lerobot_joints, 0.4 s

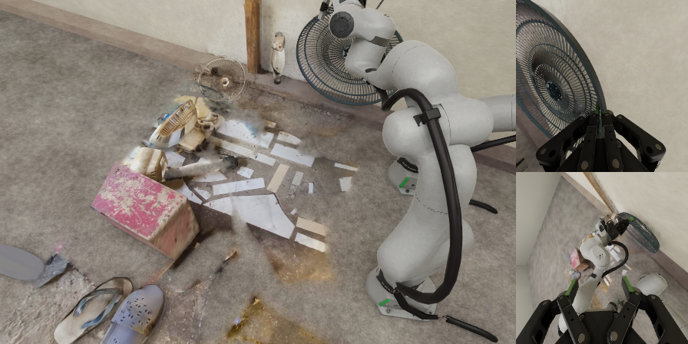R joints 0 -63 -6 -95 0 75 46, 131 -284 782, 68 4 -73, -54 -65 -54, 91. L joints -46 15 -17 -94 -66 151 -3, 339 -494 479, -7 -90 -42, -8 -42 91, 7. Camera 273 738 1233, 19 -53 -83, -94 -34 0
{"right_j1.pos": -0.1, "right_j2.pos": -63.3, "right_j3.pos": -5.8, "right_j4.pos": -94.7, "right_j5.pos": 0.2, "right_j6.pos": 74.7, "right_j7.pos": 45.8, "right_grip.pos": 100, "left_j1.pos": -45.7, "left_j2.pos": 14.5, "left_j3.pos": -16.9, "left_j4.pos": -94.1, "left_j5.pos": -66.2, "left_j6.pos": 150.5, "left_j7.pos": -3.3, "left_grip.pos": 8}

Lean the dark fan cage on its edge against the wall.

{"right_j1.pos": -0.1, "right_j2.pos": -63.3, "right_j3.pos": -5.8, "right_j4.pos": -94.7, "right_j5.pos": 0.2, "right_j6.pos": 74.7, "right_j7.pos": 45.8, "right_grip.pos": 100, "left_j1.pos": -45.4, "left_j2.pos": 15.2, "left_j3.pos": -17.6, "left_j4.pos": -94.0, "left_j5.pos": -67.5, "left_j6.pos": 151.4, "left_j7.pos": -1.3, "left_grip.pos": 0}
